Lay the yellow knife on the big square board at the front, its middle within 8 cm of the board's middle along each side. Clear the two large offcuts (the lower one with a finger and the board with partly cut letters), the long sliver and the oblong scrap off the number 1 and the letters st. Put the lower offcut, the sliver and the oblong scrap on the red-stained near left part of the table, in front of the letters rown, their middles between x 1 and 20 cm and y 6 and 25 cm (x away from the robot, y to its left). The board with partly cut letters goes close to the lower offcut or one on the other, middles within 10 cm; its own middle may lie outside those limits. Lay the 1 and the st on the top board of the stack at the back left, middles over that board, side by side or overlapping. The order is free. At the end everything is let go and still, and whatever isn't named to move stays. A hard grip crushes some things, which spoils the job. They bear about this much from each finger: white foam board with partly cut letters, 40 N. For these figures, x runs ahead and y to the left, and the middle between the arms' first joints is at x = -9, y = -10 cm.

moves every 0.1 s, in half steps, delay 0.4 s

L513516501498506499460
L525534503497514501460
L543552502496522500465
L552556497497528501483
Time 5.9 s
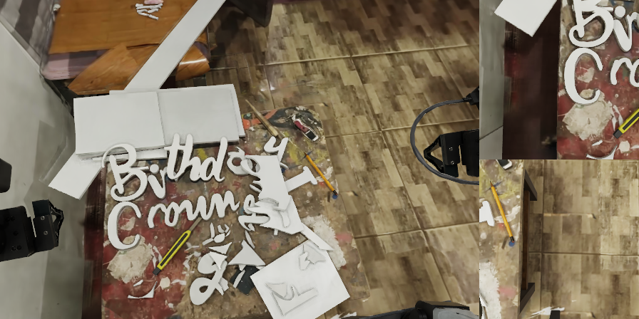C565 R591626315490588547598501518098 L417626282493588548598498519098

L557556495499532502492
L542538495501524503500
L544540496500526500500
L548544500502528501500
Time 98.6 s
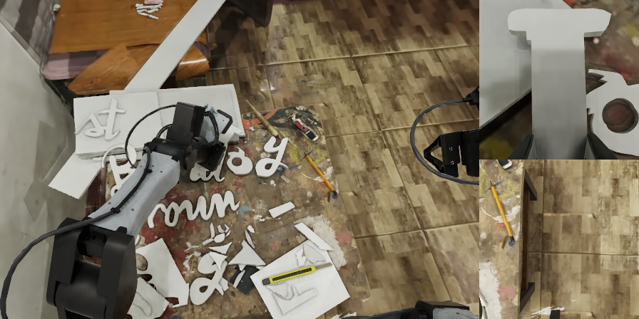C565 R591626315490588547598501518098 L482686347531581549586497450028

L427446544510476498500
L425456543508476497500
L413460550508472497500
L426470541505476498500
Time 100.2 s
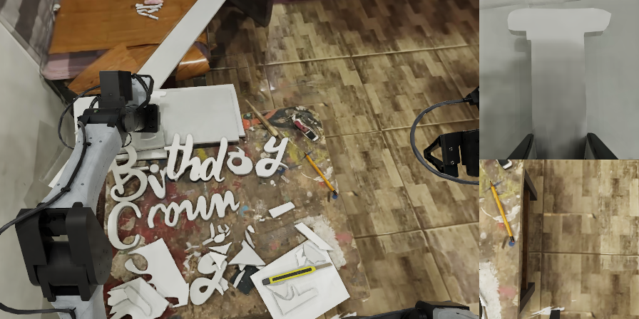C565 R591626315490588547598501518098 L439680368507580560600495495028

L462500520505488503500
L475492517507490503500
L482492516507492503500
L482496510505494504500
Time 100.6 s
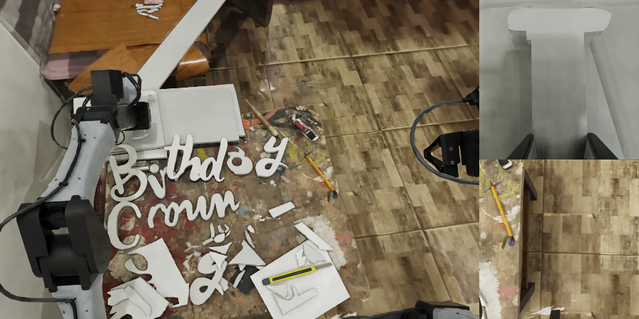C565 R591626315490588547598501518098 L433686370503581558600494503028

L486500507503496503500
L487506505502496505500
L488510503499494506500
L489516499498494508500
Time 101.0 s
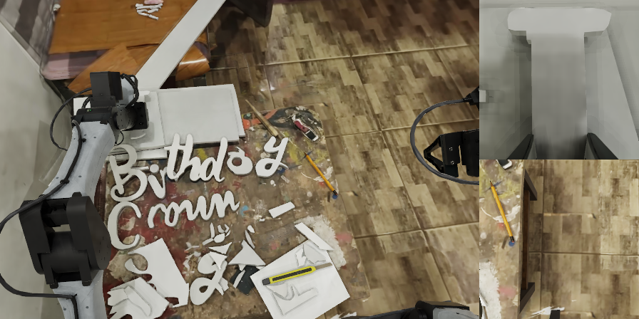C565 R591626315490588547598501518098 L431687372500580560600495506028

L490518498499494506500
L490512498500494504500
L493506497
L496498500
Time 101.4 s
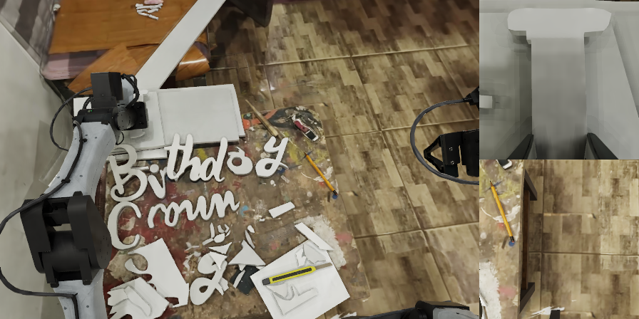C565 R591626315490588547598501518098 L430688372497580560600497508028

L497496501
L497496501
L497496501
L497496501
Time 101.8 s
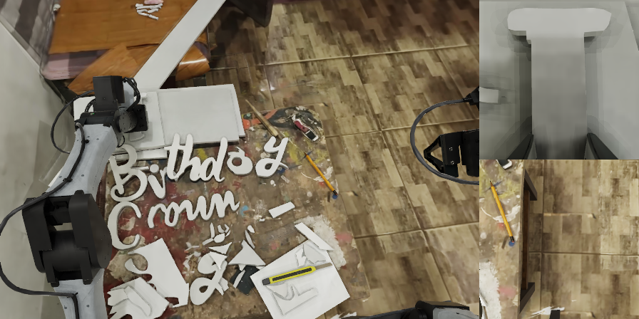C565 R591626315490588547598501518098 L429690372495580560599498510028

L497496501
L497496501
hold
L499496502
L499496502
hold
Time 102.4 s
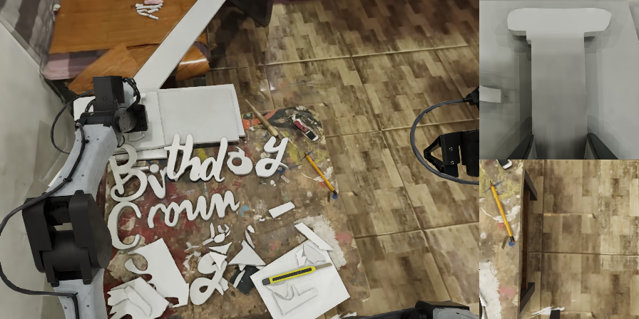C565 R591626315490588547598501518098 L429690372495580560599499511028

L499496502
L500496500
hold
L500496500
hold
L500496500
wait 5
L500498500500500500516
L502496501500500500516
L500496500500500500509
hold
L502496501
hold
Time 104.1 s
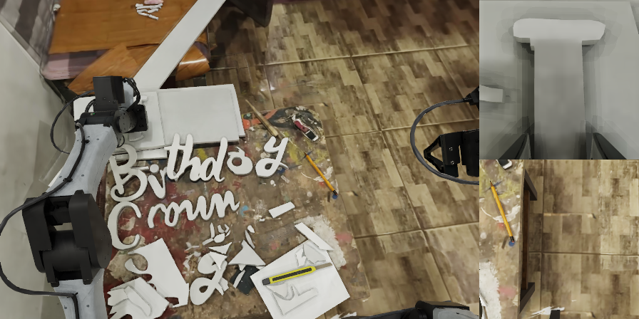C565 R591626315490588547598501518098 L429690372494580560599499511042

L500476504504500502500
L500458509508500502500
L499412513513500501500
L499370517519500502500
L505346489515500500500
L505358489517502501500
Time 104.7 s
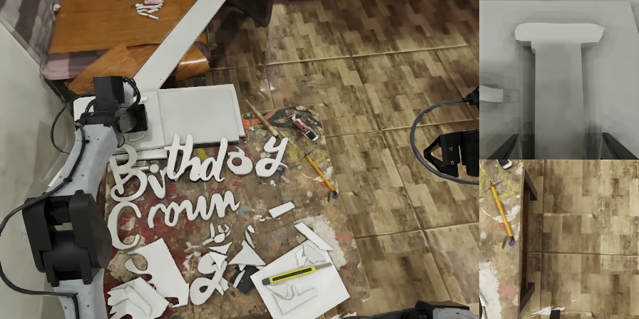C565 R591626315490588547598501518098 L429690372494580560599499511043

L509358462511502501500
L509400460
L509436462500500500500
L507460475
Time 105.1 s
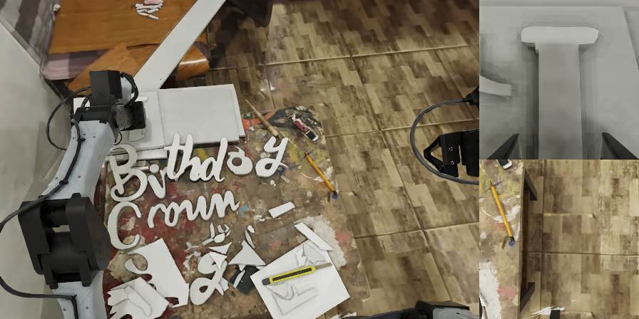C565 R591626315490588547598501518098 L429680370494580560599499511043

L505472476
L503468475500500500500
L504454478
L503448484
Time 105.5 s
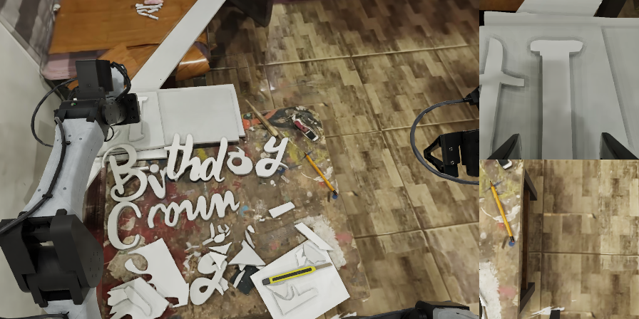C565 R591626315490588547598501518098 L430671365494580560599499511043

L503450488507500499500
L502456492506500501500
L501460494
L501460494
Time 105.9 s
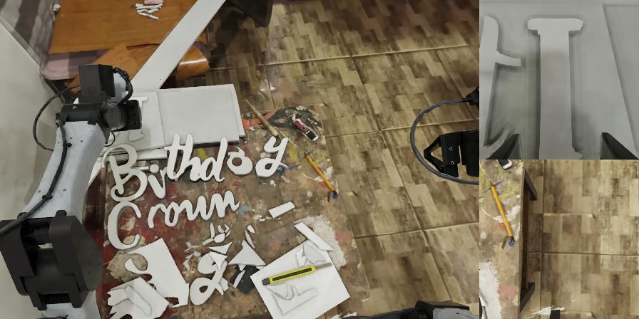C565 R591626315490588547598501518098 L430673362494581558599500511043

L503460495
L503460495
L503460495
L501460494
L501460494
L499464497
L499470497
L499474497
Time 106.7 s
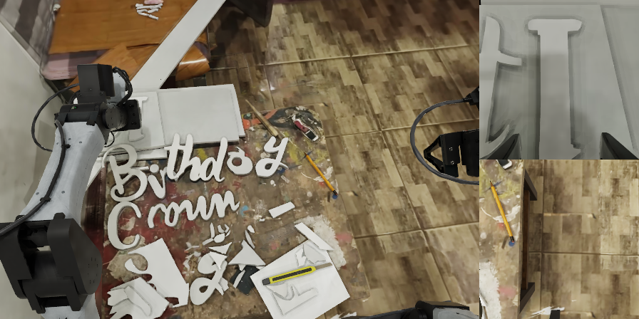C565 R591626315490588547598501518098 L431672362494581558599500511043

L501474498
L501474498
L501474498
L501474498
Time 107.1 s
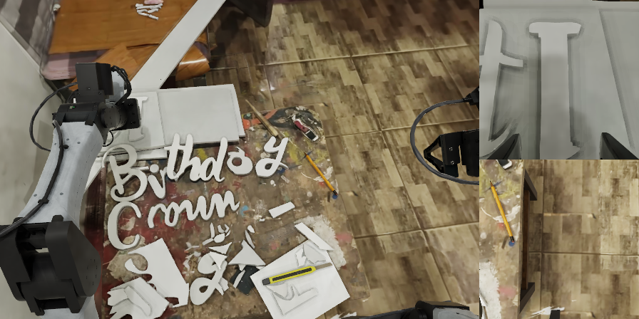C565 R591626315490588547598501518098 L431670362494581559599500511043

L501474498
L501474498
L501474498
L501474498
L500480500
L500488500
L500496500
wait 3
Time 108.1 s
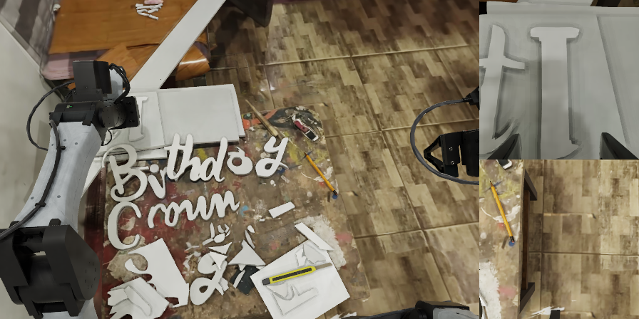C565 R591626315490588547598501518098 L431667361494580560599500511043

hold
hold
hold
hold
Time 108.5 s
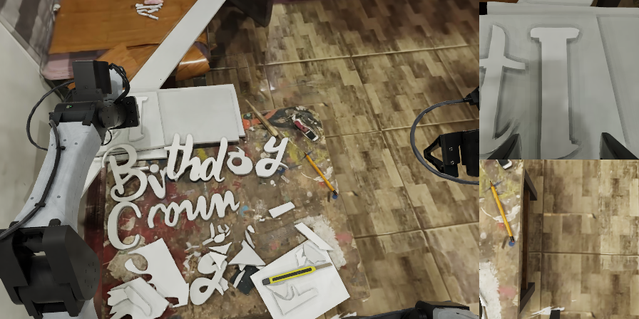C565 R591626315490588547598501518098 L431667361494580560599500511043

hold
hold
hold
hold
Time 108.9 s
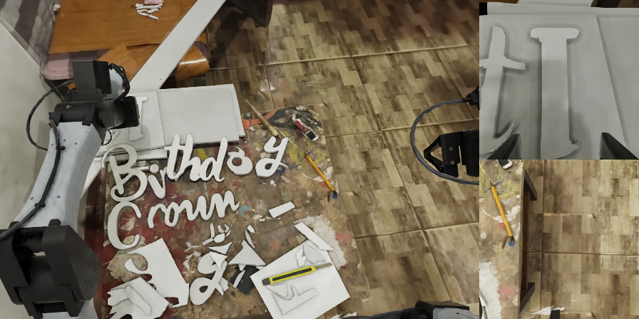C565 R591626315490588547598501518098 L431667361494580560599500511043

hold
hold
hold
hold
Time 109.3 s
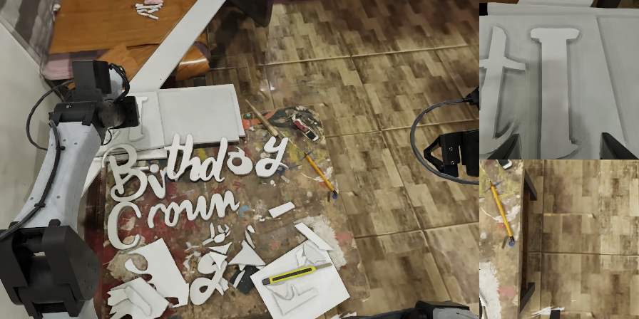C565 R591626315490588547598501518098 L431667361494580560599500511043

done
